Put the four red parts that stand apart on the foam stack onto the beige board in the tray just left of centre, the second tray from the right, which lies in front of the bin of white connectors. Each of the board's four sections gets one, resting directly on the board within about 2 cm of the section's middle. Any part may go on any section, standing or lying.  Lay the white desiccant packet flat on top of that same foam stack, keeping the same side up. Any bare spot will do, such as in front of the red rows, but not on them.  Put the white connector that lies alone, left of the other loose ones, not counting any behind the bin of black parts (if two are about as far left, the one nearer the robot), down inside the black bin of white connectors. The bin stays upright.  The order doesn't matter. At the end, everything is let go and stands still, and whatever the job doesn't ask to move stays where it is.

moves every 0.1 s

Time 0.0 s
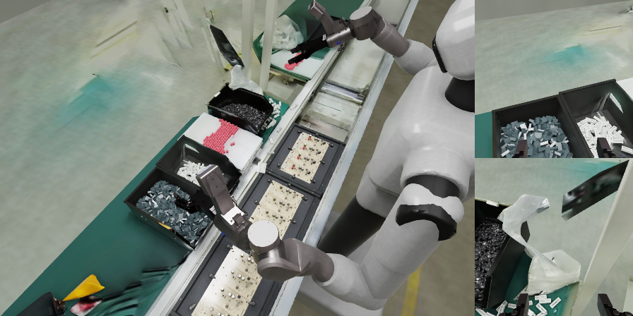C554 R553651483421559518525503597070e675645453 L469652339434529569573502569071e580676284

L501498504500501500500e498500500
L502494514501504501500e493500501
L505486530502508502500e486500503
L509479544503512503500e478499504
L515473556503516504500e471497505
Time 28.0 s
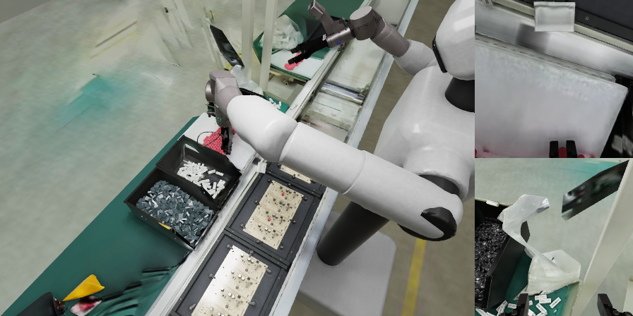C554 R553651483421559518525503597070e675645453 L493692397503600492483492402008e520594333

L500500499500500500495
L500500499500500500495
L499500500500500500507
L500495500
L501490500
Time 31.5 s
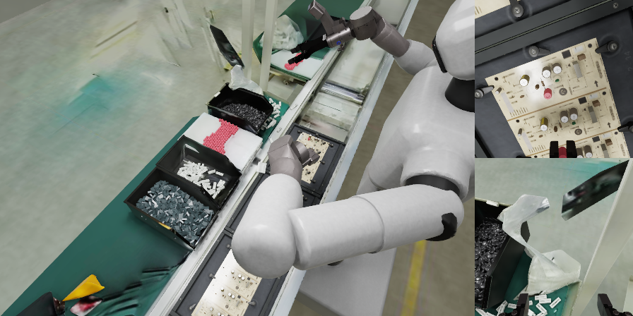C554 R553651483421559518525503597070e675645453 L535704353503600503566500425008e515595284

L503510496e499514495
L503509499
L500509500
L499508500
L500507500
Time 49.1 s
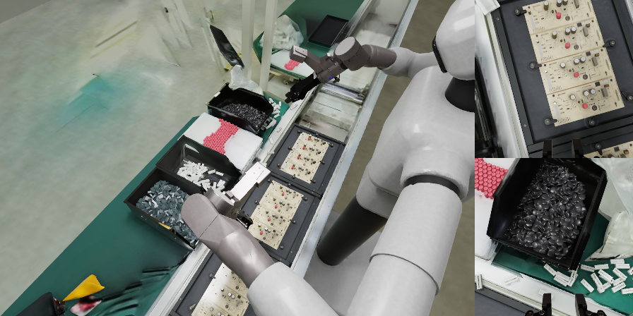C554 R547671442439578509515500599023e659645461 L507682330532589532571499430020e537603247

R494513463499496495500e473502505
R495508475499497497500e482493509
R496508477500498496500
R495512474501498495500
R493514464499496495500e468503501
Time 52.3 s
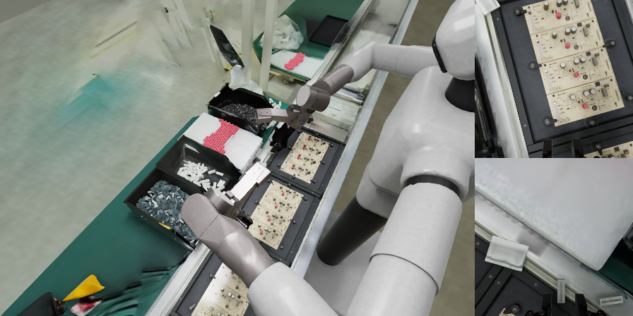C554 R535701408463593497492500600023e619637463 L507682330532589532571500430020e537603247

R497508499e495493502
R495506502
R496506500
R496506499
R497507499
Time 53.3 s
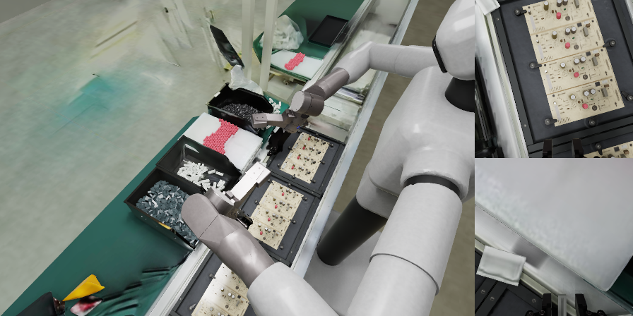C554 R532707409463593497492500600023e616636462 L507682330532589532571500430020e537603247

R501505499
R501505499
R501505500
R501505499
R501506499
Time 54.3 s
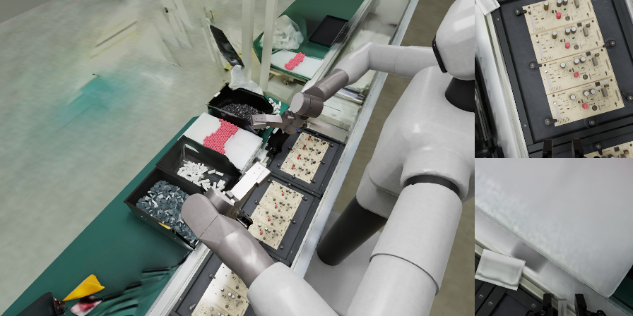C554 R531708409462592497492499600023e616637461 L507682330532589532571500430020e537603247

hold
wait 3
R503500500499500499477
R505500500499501499477
R504494500500501499488
R501488500500500500493
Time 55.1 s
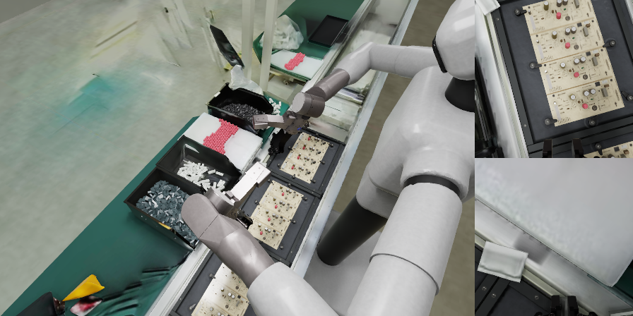C554 R533707408463593497493501600007e617637462 L507682330532589532571500430020e537603247

R497481501500500501493
R497478502500500501493
R497485501
R498493502
R499498502
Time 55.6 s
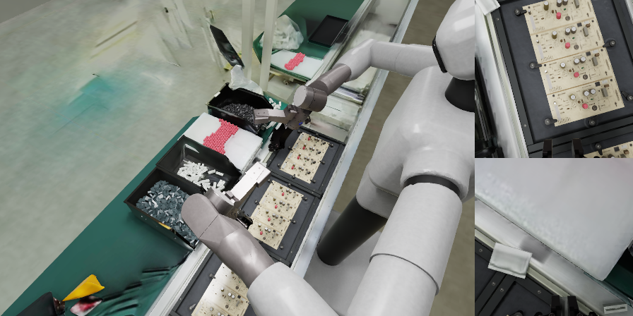C554 R533701408463593496492501600007e617635463 L507682330532589532571500430020e537603247

R499498502
R499498502
R498498501
R498498501
R498498501
R498498501
R498498501
R498498501
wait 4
R495490490500498501493
R491480480500496503493
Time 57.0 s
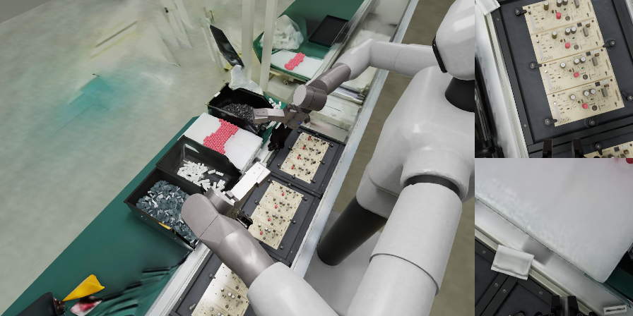C554 R531699406462592496491501600007e615634462 L507682330532589532571500430020e537603247

R483473469499494505493
R479471464498493506493
R476476466499493506493
R477483472499494505493e474488489
R478486473499495504493e476487489
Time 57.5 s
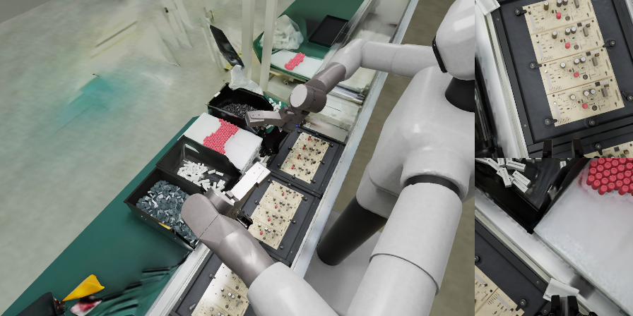C554 R521687390455589489480502598007e603631457 L507682330532589532571500430020e537603247

R476488476500495504493
R474491474499495504493
R474494476500495504493
R473496476500495504493
R472498476499495503493
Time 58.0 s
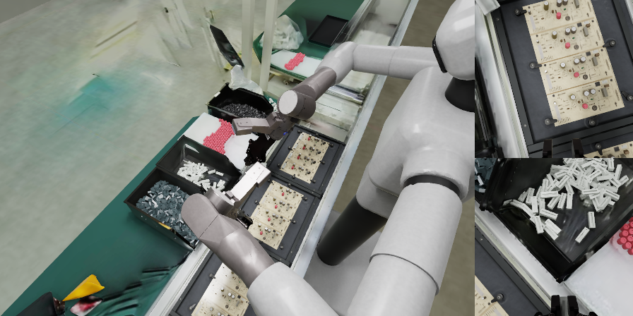C554 R507683377450585484471501596007e593629448 L507682330532589532571500430020e537603247

R472500477499495503493
R471504480499496503493
R470508482500496503493
R470509484500496503493
R470512488500497502493
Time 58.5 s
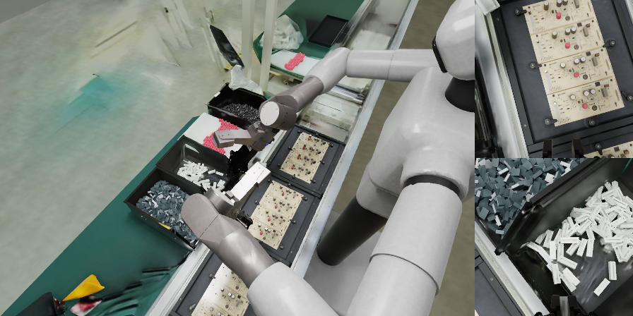C554 R492686368447582478463501593007e584628438 L507682330532589532571500430020e537603247

R470517493
R477515496500499501493
R481514498
R483515501
R486514501
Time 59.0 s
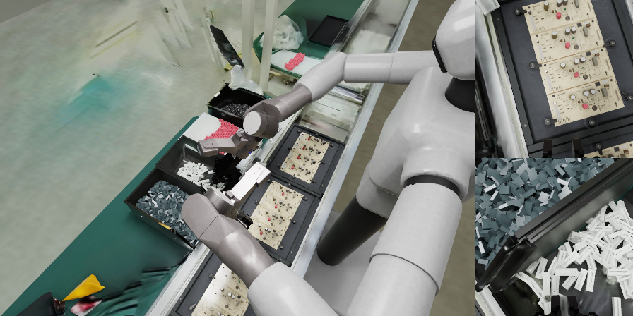C554 R481693366446581477462501592007e580628430 L507682330532589532571500430020e537603247

R491509501
R493508501
R493508501
R494507501
R495506500
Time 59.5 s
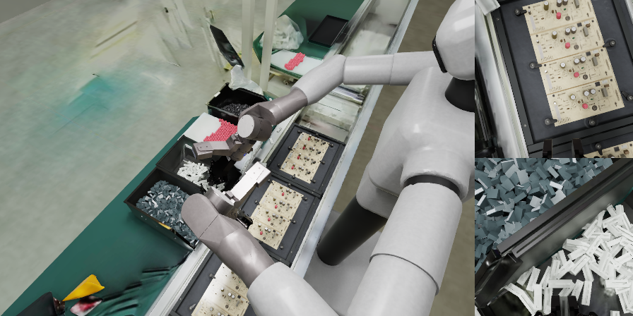C554 R477696367446581477462500593007e578627426 L507682330532589532571500430020e537603247

R496506500
R496506500
R496507500
R497506500
R499504500500500500514
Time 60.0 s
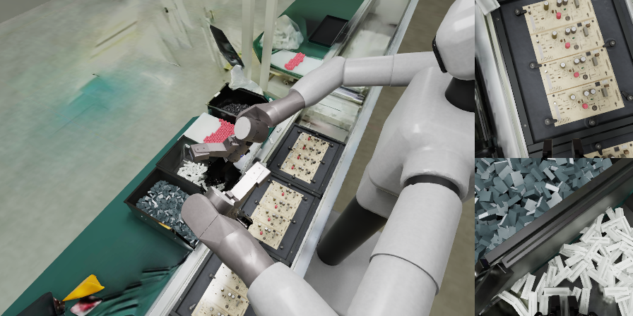C554 R475698367446581478462500593008e577627424 L507682330532589532571500430020e537603247

R500502500500500500507
R501502499
R501502499
R501502499
R501502499
R501502499
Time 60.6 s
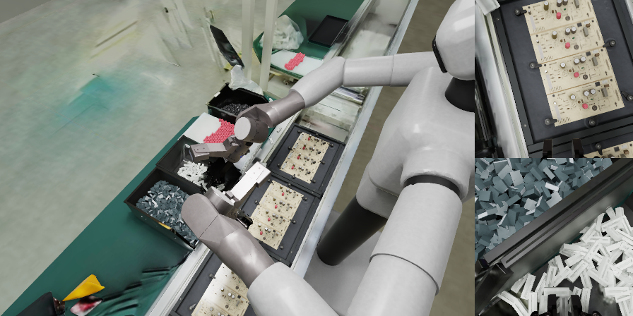C554 R475698367446581478462501593014e577627424 L507682330532589532571500430020e537603247

hold
hold
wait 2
R502487501
R505475502
R515465501
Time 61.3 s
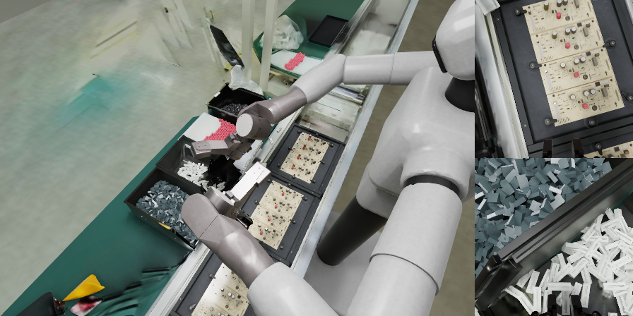C554 R478693367446581478462500593014e578627427 L507682330532589532571500430020e537603247

R526463498
R532473498499501500500
R533482500499502501500
R536490502500503500500
R535495508500506499539
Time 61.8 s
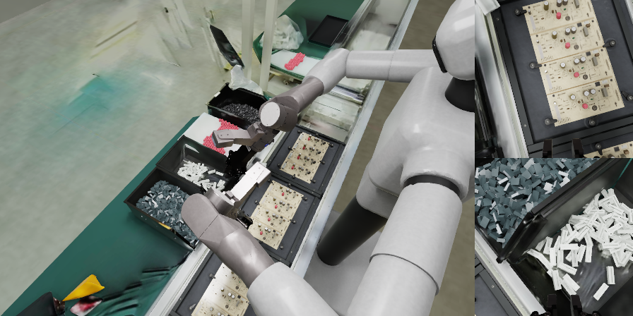C554 R494683368444581482467499594020e585629438 L507682330532589532571500430020e537603247

R533498514499509499539
R532501518499510500527
R520501510499506500509
R519504512500507499500
R524504519500511499500
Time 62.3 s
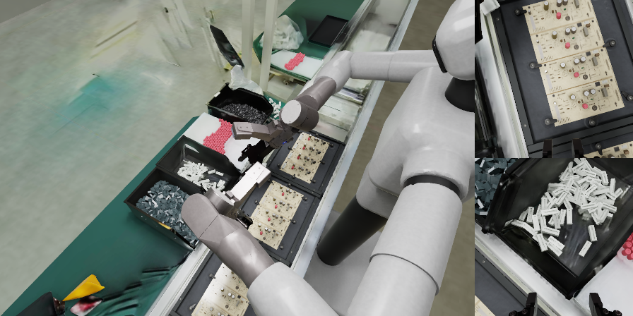C554 R506683375442581491483499599053e592634444 L507682330532589532571500430020e537603247

R530507521500511499500
R528511521500512500500
R527515520500513499500
R526517518500511499500e512500511
R521518514500509499500e507496510
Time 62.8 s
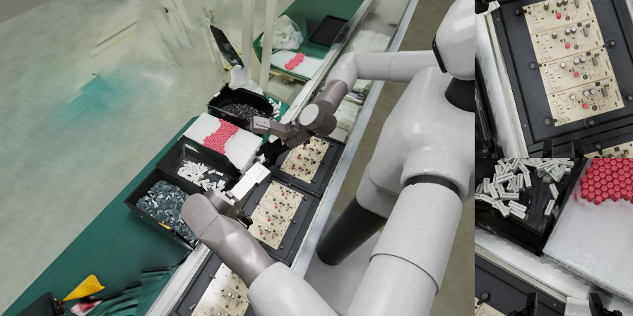C554 R520689385442582503505499600053e599639450 L507682330532589532571500430020e537603247

R515517514502508499500
R511514511501507500500
R511513508500506499500
R508509506500504499500e497488505
R503505506501502500500
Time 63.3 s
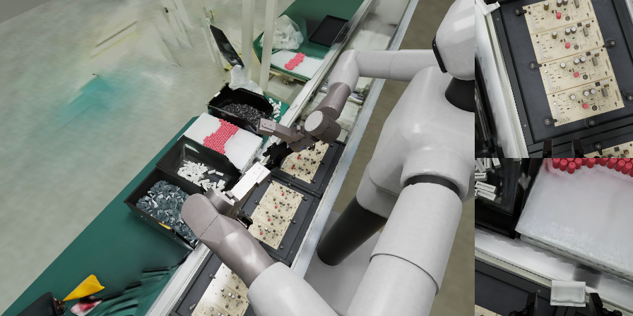C554 R525695389444582510515498599053e600637451 L507682330532589532571500430020e537603247

R502505505501502500500
R503507504500503500500
R503507504500503500500e494488502
R503507504500503500500e492484502
R500504505
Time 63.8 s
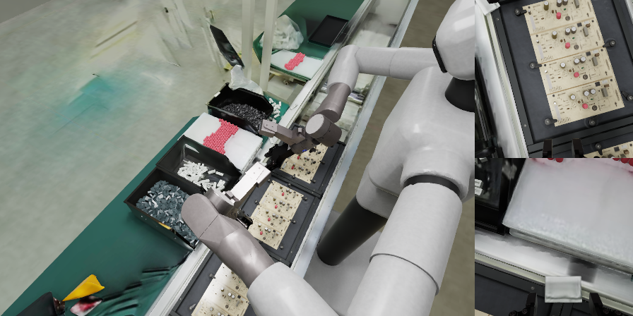C554 R526699390444582513520498598053e599634452 L507682330532589532571500430020e537603247

R501504503501501500500
R500502503
Re495492500
Re496492500
R498499501
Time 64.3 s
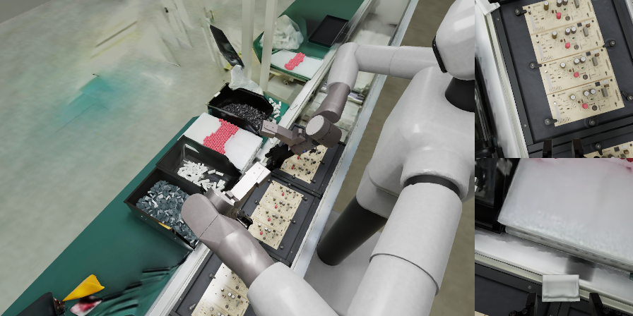C554 R527700391444582514521498598053e598632452 L507682330532589532571500430020e537603247

hold
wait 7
R497506502
R494510503
R496509503
R497508501e492489498
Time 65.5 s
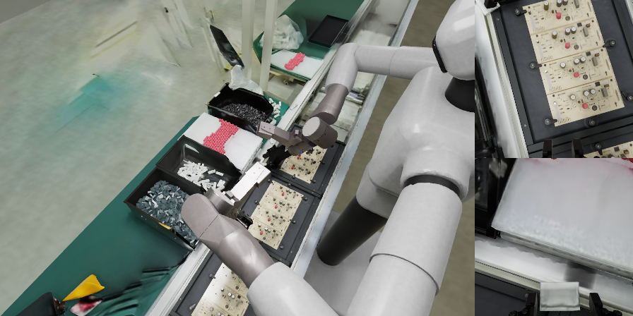C554 R525703392444582514521498598053e597632452 L507682330532589532571500430020e537603247

R497509500e490487498
R496505503
R498506502
R498506501
R499505500e493490498
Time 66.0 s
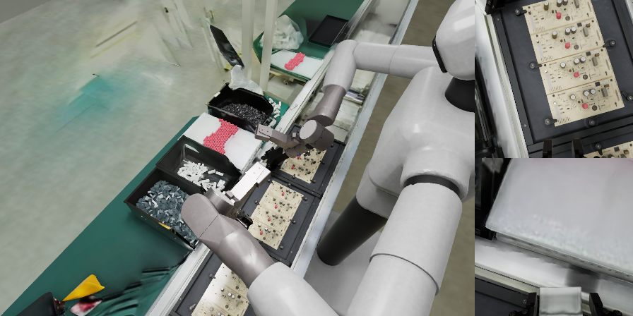C554 R524706392444582514521498598053e595629451 L507682330532589532571500430020e537603247

R500503499e492487498
R499501501
R500504501
R500503500
Re497495499
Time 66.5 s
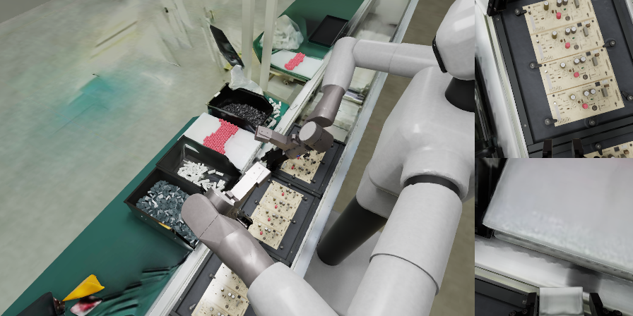C554 R523707392444582514521498598053e593626450 L507682330532589532571500430020e537603247

Re497495499
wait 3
R500501500
R500502500
R501502500
R501502500e497495499
R501502500e497495499
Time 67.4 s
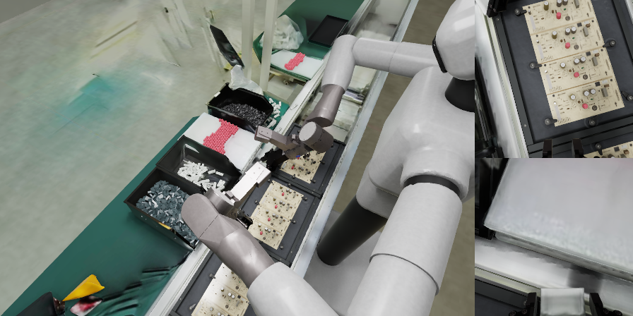C554 R523707392444581514521498598054e592624450 L507682330532589532571500430020e537603247

R501502500
R501502500
R502502501
R502502501
R502502500
R502502500500500499495
R502502500500500499495
R502502500500500499495
